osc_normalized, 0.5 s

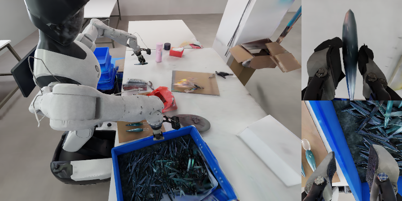R 450 -268 192, 17 -1 -99, -2 -100 0, 40. L 384 607 135, 34 7 -94, 4 -100 -6, 19. Camera 378 -634 885, 5 68 -73, 100 -7 0

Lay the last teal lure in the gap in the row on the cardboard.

[0.000, 0.000, 0.000, 0.000, 0.000, 0.000, 0.32, -0.030, -0.241, 0.077, 0.003, 0.001, 0.001, 1.00]
